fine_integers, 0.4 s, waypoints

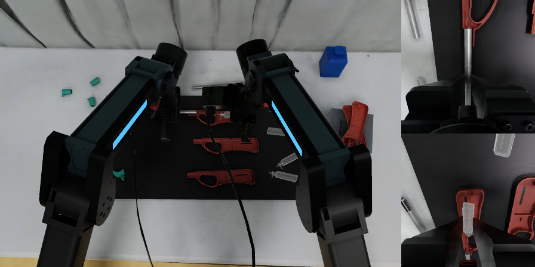R 516 -55 27, 10 25 -96, -99 4 -10, 13. L 520 101 22, 18 -2 -98, -98 -2 -18, 7. Camera 140 -6 853, 36 4 -93, 4 -100 -2
51599,-5532,2704,-20105,20757,1540,1288,52045,10080,2151,-21516,21231,-2236,735

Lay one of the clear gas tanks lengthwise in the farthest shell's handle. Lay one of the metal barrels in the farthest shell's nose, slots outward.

51553,-5549,2306,-20121,20780,1560,0,51948,10078,1929,-21532,21256,-2172,0
